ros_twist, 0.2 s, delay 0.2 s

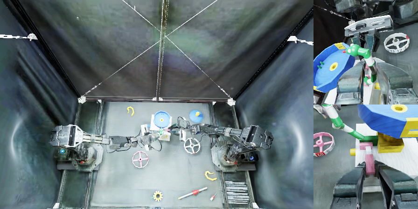R 143 -72 144, 9 88 -46, 99 -11 0, 13. L 97 -9 213, 30 -92 -24, -90 -20 -38, 10. Camera -230 48 1236, 46 -3 -89, 0 -100 3

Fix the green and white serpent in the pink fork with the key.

right_twist: {linear: {x: 0.004, y: 0.010, z: 0.003}, angular: {x: 0.00, y: 0.00, z: 0.00}}
right_gripper: {position: 0.000}
left_twist: {linear: {x: 0.000, y: 0.000, z: 0.000}, angular: {x: 0.00, y: 0.00, z: 0.00}}
left_gripper: {position: 0.000}
